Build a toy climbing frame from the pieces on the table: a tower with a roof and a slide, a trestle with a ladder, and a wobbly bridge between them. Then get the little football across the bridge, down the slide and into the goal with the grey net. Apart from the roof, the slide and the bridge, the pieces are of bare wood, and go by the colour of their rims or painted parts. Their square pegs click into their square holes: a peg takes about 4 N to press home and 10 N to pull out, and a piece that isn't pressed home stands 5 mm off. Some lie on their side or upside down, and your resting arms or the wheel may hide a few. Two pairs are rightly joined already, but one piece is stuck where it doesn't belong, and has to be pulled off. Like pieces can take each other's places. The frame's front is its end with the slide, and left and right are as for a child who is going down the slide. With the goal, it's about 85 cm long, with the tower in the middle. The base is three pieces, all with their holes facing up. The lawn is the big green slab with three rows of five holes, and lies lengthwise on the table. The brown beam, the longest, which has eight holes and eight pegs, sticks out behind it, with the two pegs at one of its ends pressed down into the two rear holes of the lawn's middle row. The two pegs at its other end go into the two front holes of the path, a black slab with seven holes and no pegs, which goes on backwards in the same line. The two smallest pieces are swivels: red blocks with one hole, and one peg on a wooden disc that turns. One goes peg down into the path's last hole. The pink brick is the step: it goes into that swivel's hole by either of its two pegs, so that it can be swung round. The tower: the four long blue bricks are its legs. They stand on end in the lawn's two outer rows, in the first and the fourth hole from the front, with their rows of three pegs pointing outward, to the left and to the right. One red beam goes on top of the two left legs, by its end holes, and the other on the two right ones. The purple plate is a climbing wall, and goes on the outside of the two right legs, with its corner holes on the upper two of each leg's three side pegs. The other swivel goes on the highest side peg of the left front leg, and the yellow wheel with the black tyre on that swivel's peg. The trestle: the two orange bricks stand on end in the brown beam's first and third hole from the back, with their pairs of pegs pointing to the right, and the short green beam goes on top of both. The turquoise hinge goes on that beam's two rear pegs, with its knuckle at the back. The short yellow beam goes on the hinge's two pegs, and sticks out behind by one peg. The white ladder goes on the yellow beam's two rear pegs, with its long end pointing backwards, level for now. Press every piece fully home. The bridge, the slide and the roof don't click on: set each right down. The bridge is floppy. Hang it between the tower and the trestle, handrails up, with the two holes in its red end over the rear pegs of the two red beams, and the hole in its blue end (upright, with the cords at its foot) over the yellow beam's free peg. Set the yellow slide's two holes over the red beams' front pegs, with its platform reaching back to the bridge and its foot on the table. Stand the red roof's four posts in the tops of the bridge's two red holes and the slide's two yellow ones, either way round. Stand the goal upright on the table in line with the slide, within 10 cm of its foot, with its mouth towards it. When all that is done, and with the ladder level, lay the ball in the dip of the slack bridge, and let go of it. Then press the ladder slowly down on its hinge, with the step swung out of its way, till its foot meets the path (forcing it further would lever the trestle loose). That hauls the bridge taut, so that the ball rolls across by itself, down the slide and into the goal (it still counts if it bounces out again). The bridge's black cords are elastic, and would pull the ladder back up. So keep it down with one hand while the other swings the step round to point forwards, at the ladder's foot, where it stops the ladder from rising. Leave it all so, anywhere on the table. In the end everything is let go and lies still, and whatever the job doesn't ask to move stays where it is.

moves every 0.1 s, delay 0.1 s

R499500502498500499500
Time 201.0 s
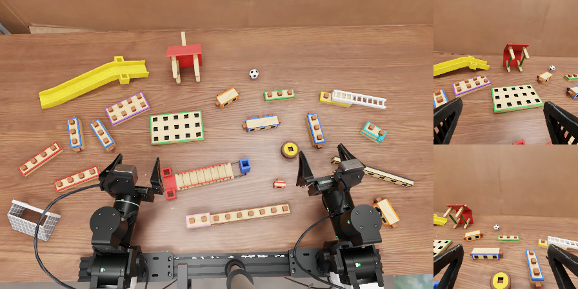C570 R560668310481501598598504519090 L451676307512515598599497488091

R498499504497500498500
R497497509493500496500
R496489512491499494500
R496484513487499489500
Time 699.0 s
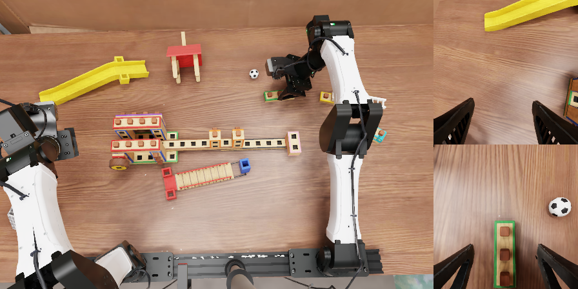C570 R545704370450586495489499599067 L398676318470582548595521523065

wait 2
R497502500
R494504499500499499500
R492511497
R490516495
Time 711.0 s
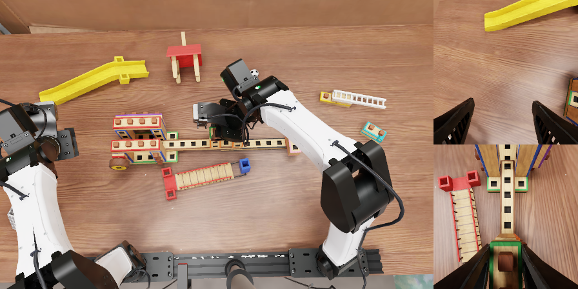C570 R497689327449586498497500600031 L398676318470582548595521523065

R501505503
R501505503
R501505503
R500501501501500499490
R500497500501500500490
R499496500
R498496500502500500490
R498496500
R498496501503500499490
R498496501503500499490
R498496501503500499490
R499496501503500499490
R499496501503500499490
R499496501
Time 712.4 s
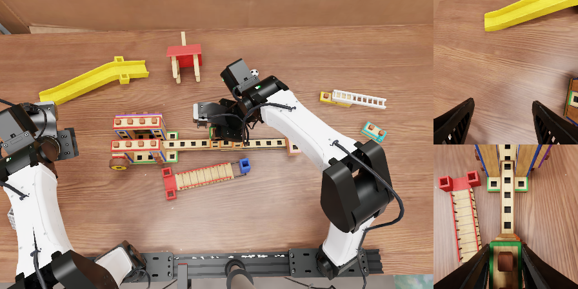C570 R497689327449586498497500600031 L398676318470582548595521523065

R499496501
R499496501
R499496501
R499497501
R500498500501500500490
R500497501
R500497501
R500497501
R500497501
R500497501
R500497501
R500497501
R500497501
R500497501
R500497501
R500497501
R500497501
R500497501
R500497501
R500497501
R500497501
R499497501
R499497501
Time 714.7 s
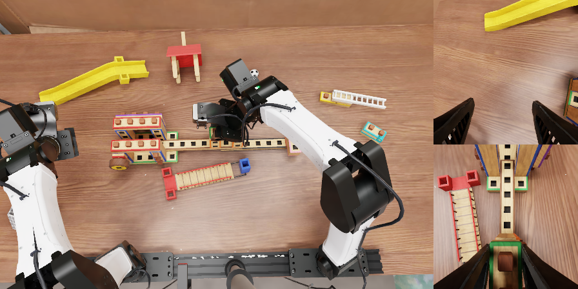C570 R497689327450587499497499600031 L398676318470582548595521523065

R499497501
R499497500
R499497500
R499498500
R499497500
R499498500
R499498500
hold
R499498499
R499498500500501501490
hold
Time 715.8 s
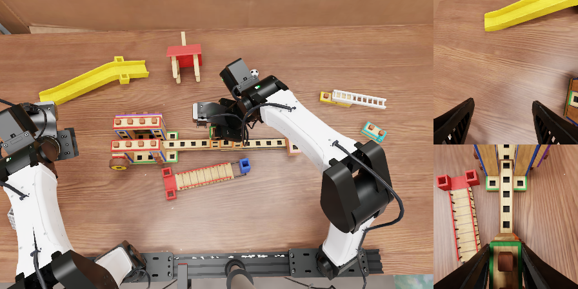C570 R497688328450587499497499600031 L398676318470582548595521523066

R499498500
R499498500501501501490
hold
hold
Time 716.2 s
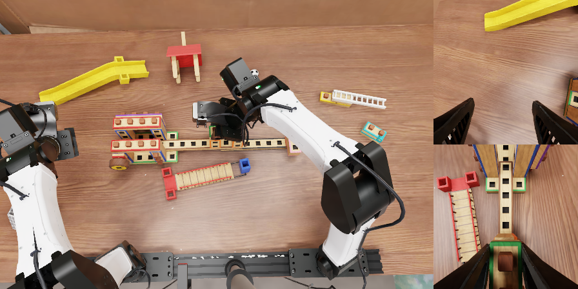C570 R496687328449586500497498600031 L398676318470582548595521523066

R500503498
R500505498
R501505498
R501505497
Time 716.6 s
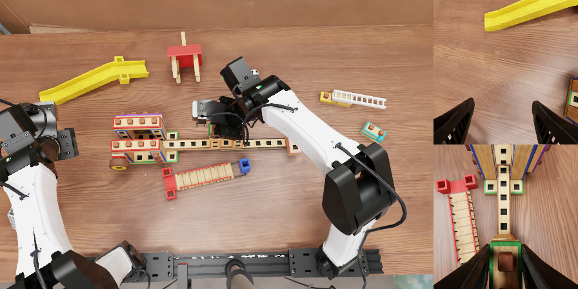C570 R496686328449586502498497600031 L398676318470582548595521523066

R501505497
R501504498
R500502499
hold
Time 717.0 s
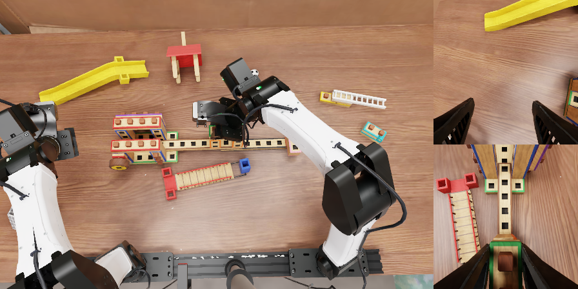C570 R496687328449586501498498600031 L398676318470582548595521523066

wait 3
R500503500
R501504500
R501506500499500499490
R500507500498499498490
R500508500
R500510501498500498490
R500510501497500498490
R500511501497500498490
R500511501497500498490
R500511501497500498490
R500511501497500498490
R500511501497500498490
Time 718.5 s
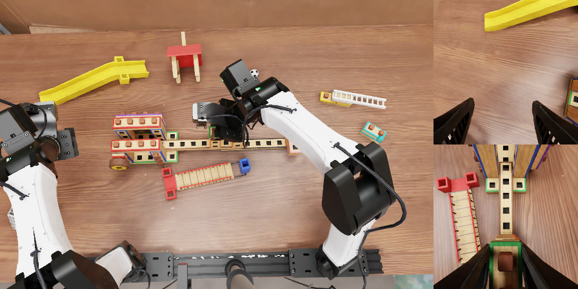C570 R496688327449586500498499600031 L398676318470582548595521523066

R500508501
R501508501
R502508501
R502508501
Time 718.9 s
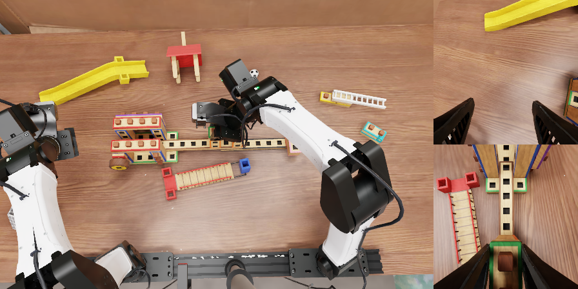C570 R496689328449586499498499600031 L398676318470582548595521523066

R502507500
R502508500
R503507500
R502503500500500499490
R502499500
R503498501
R504497502501500499490
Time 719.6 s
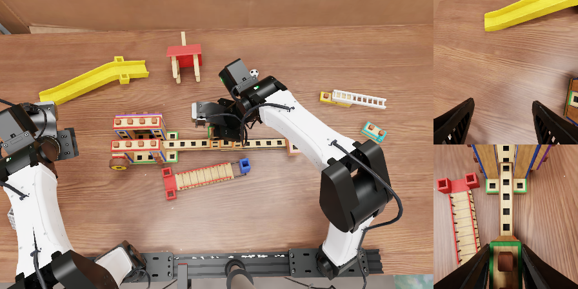C570 R496689328449586499498500600031 L398676318470582548595521523066

R505497503
R506497504
R506497504
R505497503
R504497503
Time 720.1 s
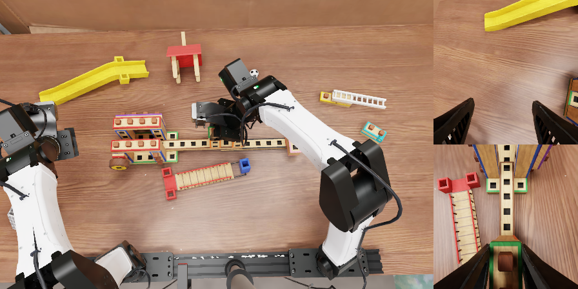C570 R496689327449586498497500600031 L398676318470582548595521523066

R504497503
R503497502
R503497503
R502497503
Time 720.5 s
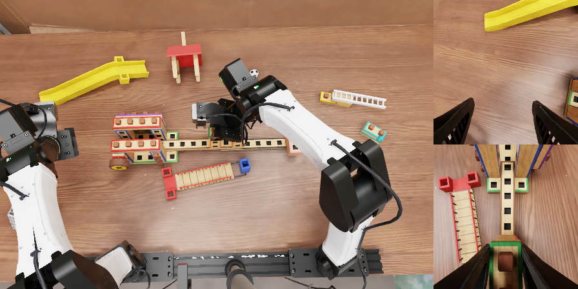C570 R496689327450586498496500600031 L398676318470582548595521523066

R502498503
R501498502
R501498501
R501498500
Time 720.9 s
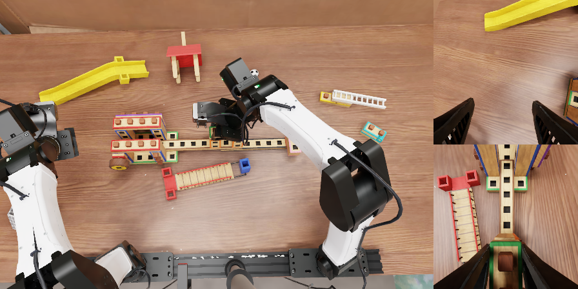C570 R497689328450587498497500600031 L398676318470582548595521523066

R500498500
R501498500
R500498500
R500498500
R500498500
R500498500
R500498500
R500498500
R500498500
R500498500
R500498500
R500498500
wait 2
R499498499
R498500499
R498500499
R497500498501499501490
R496499498
R497499498
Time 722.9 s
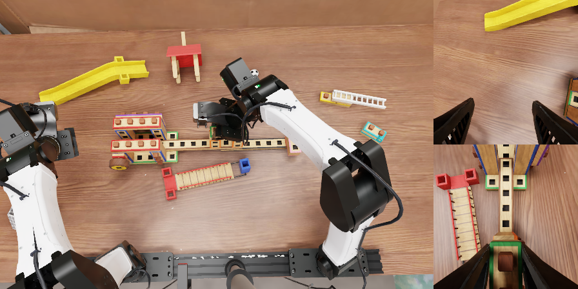C570 R497689328451587499497499600031 L398676318470582548595521523066

R497499498
R497499498
R497499498
R497499498
R497500498
R497500498
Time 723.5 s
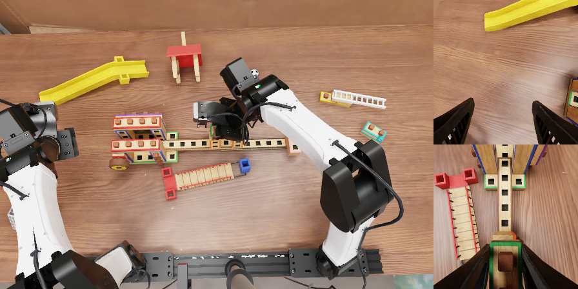C570 R497688328451587500497498600031 L398676318470582548595521523066

R498501497
R498501497
R498500497
R498499498
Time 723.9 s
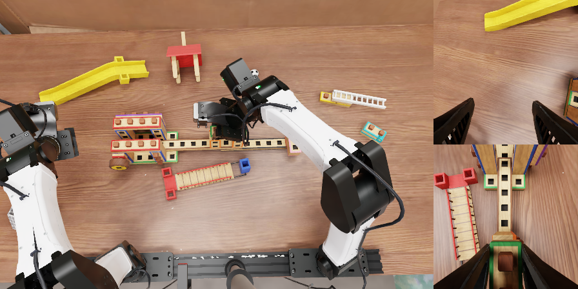C570 R497689328451587500497498600031 L398676318470582548595521523066

R498499498
R498499498
R498500499
hold
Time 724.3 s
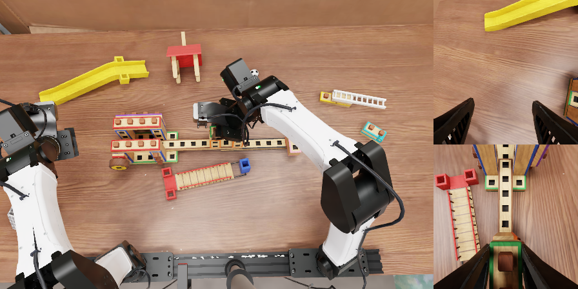C570 R497688328450587500497498600031 L398676318470582548595521523066

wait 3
R500502500
R500504500
R501506500499500499490
R501507499
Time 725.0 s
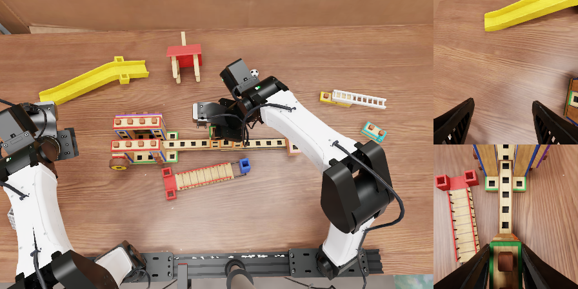C570 R497689328450586500497498600031 L398676318470582548595521523066

R501507499498500498490
R501508499498500498490
R501508499
R501508500
R501508500
R501507500
R501508500
R501507500
R501507500
R501507500
R501507500
R501506500
R501504500
hold
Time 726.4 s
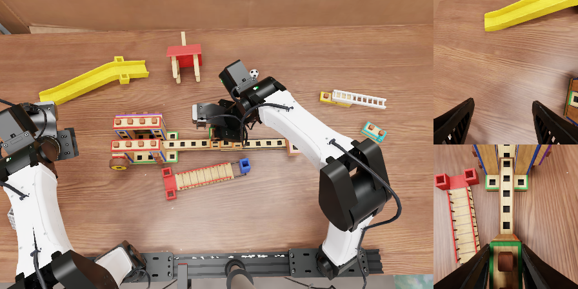C570 R496690328450587499497500600031 L398676318470582548595521523066

hold
R502504501
R503508501502500499490
R508518496499501495490
R514527492496501492490
R519536489494501489490
R523544485492501486490
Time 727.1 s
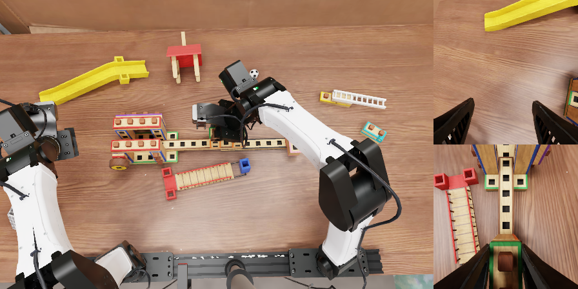C570 R496691328450587499497500600031 L398676318470582548595521523066

R527552482491501484490
R533559478489502481490
R535561477488502479490
R539566474487502477490
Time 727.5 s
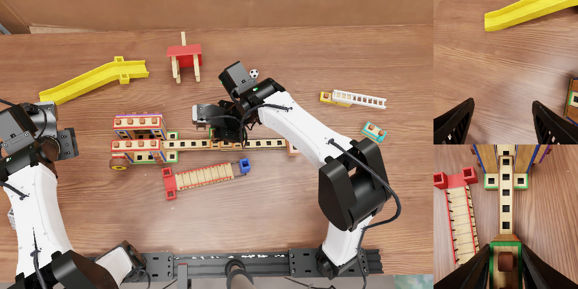C570 R496691328451587499497499600031 L398676318470582548595521523066

R539566474487502477490
R538566474487502477490
R538566474487502477490
R538566475487502477490
R527547483491502484490
R515529492495501491490
R507513497498501496490
R501500501501500500490
R500497500501500501490
R500495500
R500495499
R500495500
R500495501
R500495501
R500495500
R500495500
R500495500
R500495500
R500495500
R500495501
R500495500
R500495500
R499496501
R499496501
R500496501
R500496501
R500496500
R500496500
R499496500
R500496501
R500496500
R500496501
R499496500
R499496501
R499496500
R500502500500500500490
R502508499499500499490
R506518494496500496490
R510527490494501494490
R514536486491501492490
R519546483488501490490
